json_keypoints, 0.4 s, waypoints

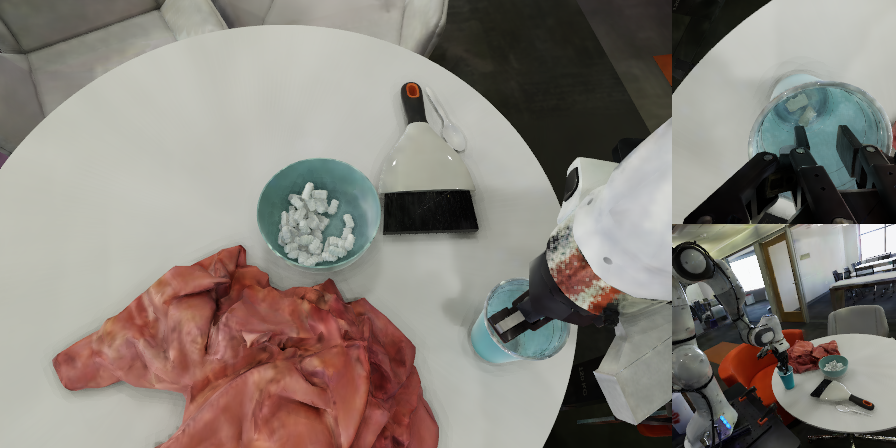R 400 19 105, 0 1 -100, 84 54 1, 28. Camera 599 162 606, 3 -45 -89, -100 -7 0
{"arm": {"points": [399.2, 18.1, 224.5, 379.5, 6.6, 104.3, 419.7, 32.2, 104.7]}}

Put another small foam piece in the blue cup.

{"arm": {"points": [450.9, -10.9, 274.6, 427.9, -22.3, 155.8, 462.0, -4.0, 153.8]}}
